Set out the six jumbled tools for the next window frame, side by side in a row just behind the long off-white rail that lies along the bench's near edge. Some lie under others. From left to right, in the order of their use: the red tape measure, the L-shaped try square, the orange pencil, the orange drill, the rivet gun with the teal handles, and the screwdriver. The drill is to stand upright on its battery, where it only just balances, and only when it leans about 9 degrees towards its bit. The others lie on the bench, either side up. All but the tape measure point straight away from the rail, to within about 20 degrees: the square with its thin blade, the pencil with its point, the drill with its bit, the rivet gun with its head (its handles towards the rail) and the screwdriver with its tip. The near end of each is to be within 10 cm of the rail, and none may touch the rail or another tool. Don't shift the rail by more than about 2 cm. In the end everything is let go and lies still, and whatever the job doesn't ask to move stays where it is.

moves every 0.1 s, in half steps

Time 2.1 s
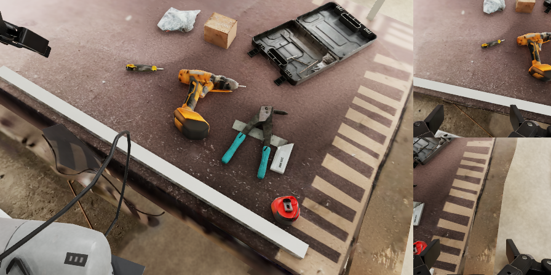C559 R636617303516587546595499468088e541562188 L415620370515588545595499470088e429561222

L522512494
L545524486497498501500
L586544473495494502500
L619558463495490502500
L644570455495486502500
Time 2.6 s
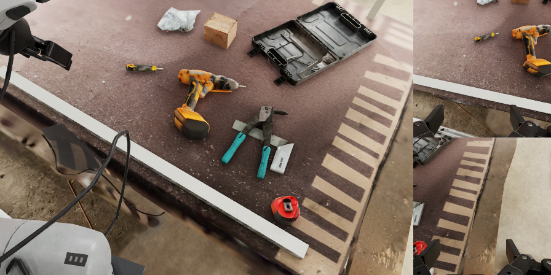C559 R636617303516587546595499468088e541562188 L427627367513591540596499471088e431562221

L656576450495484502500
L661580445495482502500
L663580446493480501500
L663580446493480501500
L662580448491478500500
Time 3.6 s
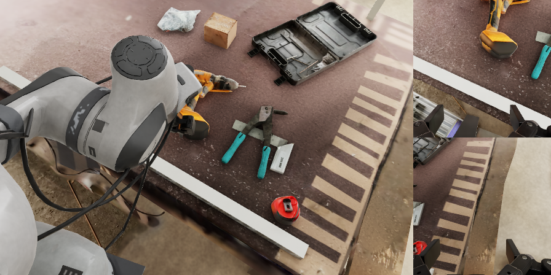C559 R636617303516587546595499468088e541562188 L485659346500596527600502492088e436558226

L682586457480476496500
L686588457478476495500
L690590455476478494500
L689590457476478494500
L688590463476478494500
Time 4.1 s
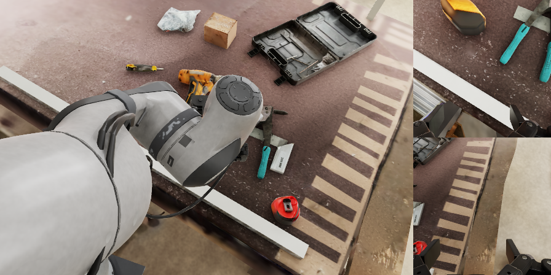C559 R636617303516587546595499468088e541562188 L515675336497598517600503504088e449548250

L687590465477478492500
L687588465478478490500
L647564474479482488500
L654566469478482486500
L661570466479482488500
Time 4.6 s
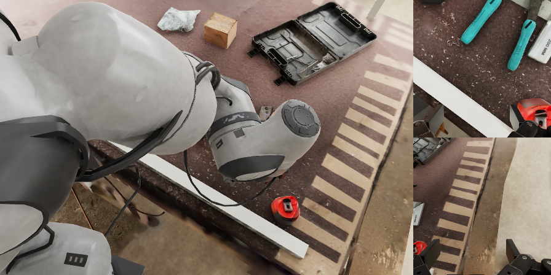C559 R636617303516587546595499468088e541562188 L541688329497600509599502513088e458549286

L667578460483484490500
L666584453482484495500
L633574462485488498500
L605558476490490501500
L566534496496492503500
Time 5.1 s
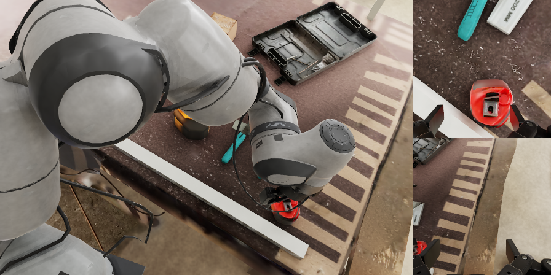C559 R636617303516587546595499468088e541562188 L565701320501600499598499519088e470562311

L536514509501494503500
L519500515505496503500
L510494515505498503500
L507492513507498504500
L506494510505498503500
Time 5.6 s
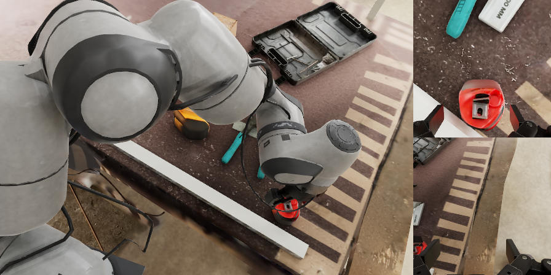C559 R636617303516587546595499468088e541562188 L568702321501600498598500521088e473565313

L505496507
L504498505
hold
hold
hold
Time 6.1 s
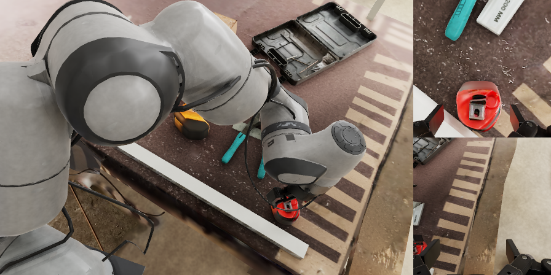C559 R636617303516587546595499468088e541562188 L568702322500600500598500522088e474566313

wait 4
L500520496500504500500
L504540493500508500500
L505556491500508500500
L509562491
L513552493
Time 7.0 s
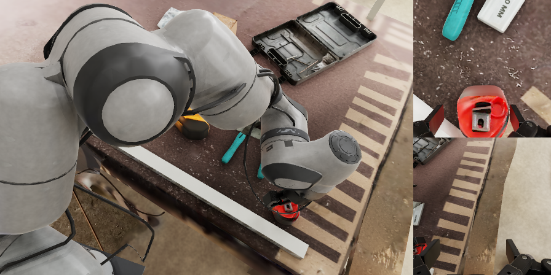C559 R636617303516587546595499468088e541562188 L567709321497600501598503518088e476568314

L516540495497500494500
L515524497497500494500
L516512500497500494500
L516504500498500495500
L514500499499500493500
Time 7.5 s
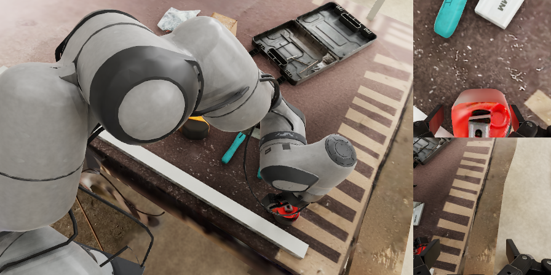C559 R636617303516587546595499468088e541562188 L567712321497600500598503518088e478571316

L513502498499500493460
L511502497498500495460
L506502497500500496460
L504502497499500497460
L501494498498500499460
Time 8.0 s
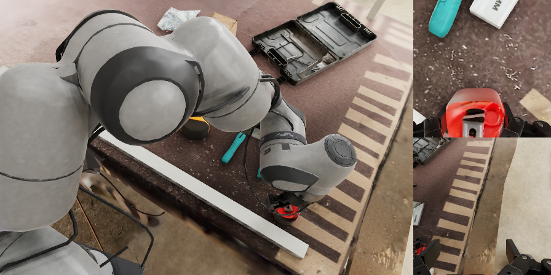C559 R636617303516587546595499468088e541562188 L569712321499600500598501518070e478571316

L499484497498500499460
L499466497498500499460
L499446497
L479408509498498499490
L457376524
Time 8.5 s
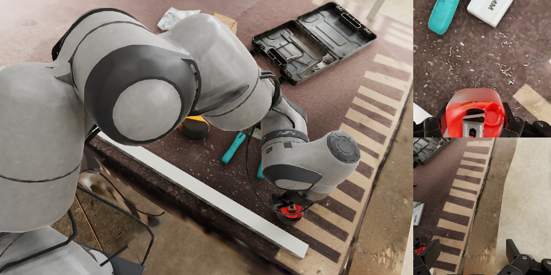C559 R636617303516587546595499468088e541562188 L571707321502600498598499520070e476569314

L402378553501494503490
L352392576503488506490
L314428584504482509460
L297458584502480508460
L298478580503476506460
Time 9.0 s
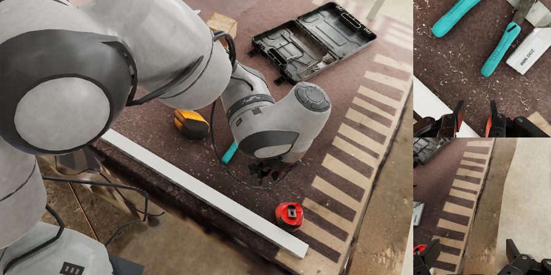C559 R636617303516587546595499468088e541562188 L549693337502600499595499532034e461556305

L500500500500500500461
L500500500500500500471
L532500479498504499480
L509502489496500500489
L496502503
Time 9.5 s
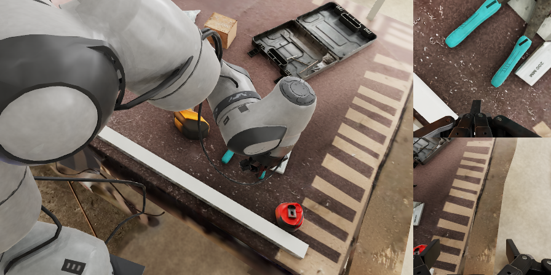C559 R636617303516587546595499468088e541562188 L546692339502600500594498533000e459554302

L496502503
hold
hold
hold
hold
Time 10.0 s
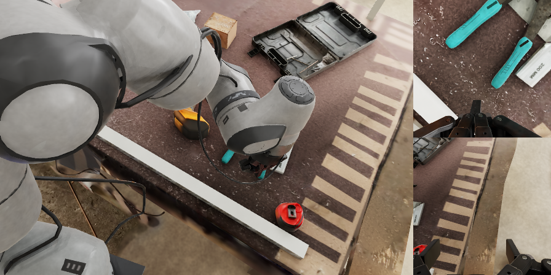C559 R636617303516587546595499468088e541562188 L546693339502600499594498534000e459554303

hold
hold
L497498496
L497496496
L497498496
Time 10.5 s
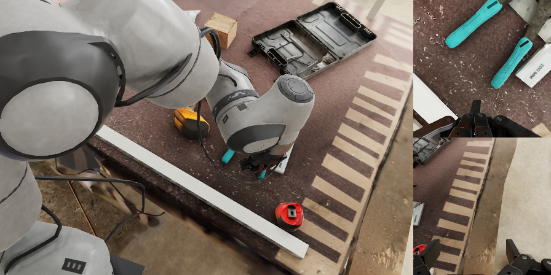C559 R636617303516587546595499468088e541562188 L546693339503600499594498534000e459554303

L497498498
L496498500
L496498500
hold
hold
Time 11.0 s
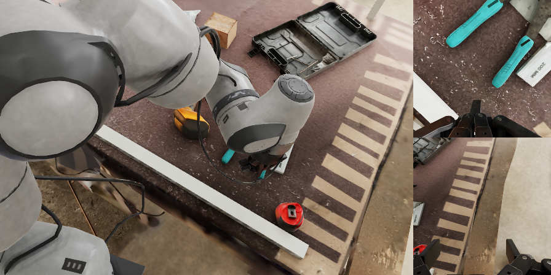C559 R636617303516587546595499468088e541562188 L546693339502600498594499533000e459554303

hold
hold
L517504486502504501522
L534510471502508501522
L570524440503520502540
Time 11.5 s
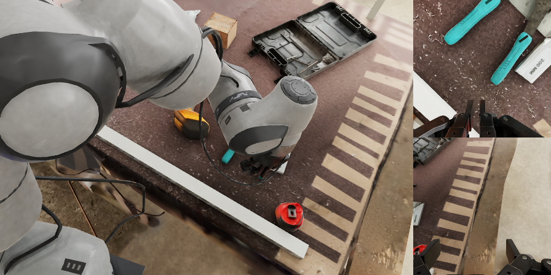C559 R636617303516587546595499468088e541562188 L548693337502600498595499531016e461555303

L599536418504528505540
L614548406504532505540
L621554407503530504540
L599552429503522504540
L579546453503514502540
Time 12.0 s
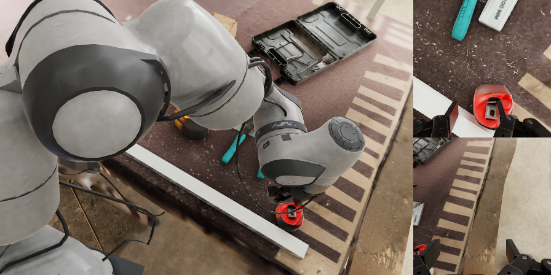C559 R636617303516587546595499468088e541562188 L566697319500600499600500510060e471561307

L547536481503504502533
L525528500503500502524
L513520510503496502516
L508516511504496500507
L505514507504496500500
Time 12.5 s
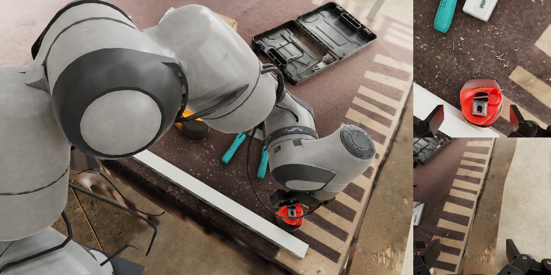C559 R636617303516587546595499468088e541562188 L570700317500600498600501508088e475564309

L504514505
L504514500
L505510498
L505506498
L504502500
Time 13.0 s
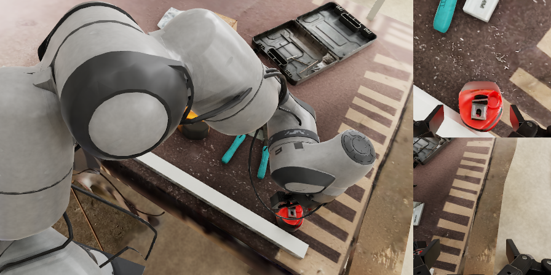C559 R636617303516587546595499468088e541562188 L570701317499600500600501509088e476565309

hold
hold
hold
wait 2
L503520495501506498500
L503542490501510498500
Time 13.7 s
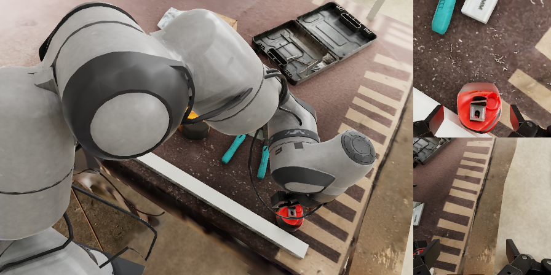C559 R636617303516587546595499468088e541562188 L571702318499600501600501508088e477566310

L502558488500510500500
L501566487497506501500
L501556489
L505542496
L507524499
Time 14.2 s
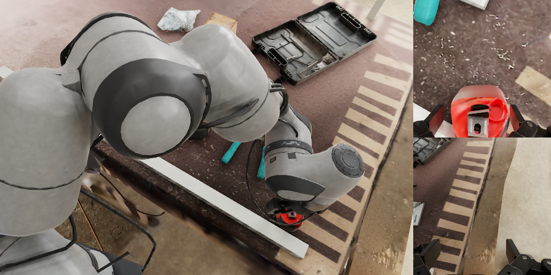C559 R636617303516587546595499468088e541562188 L570712316499600500600501504088e481570312

L508510502
L506502501
L506498501
L504498500501500498460
L503500499501500498460
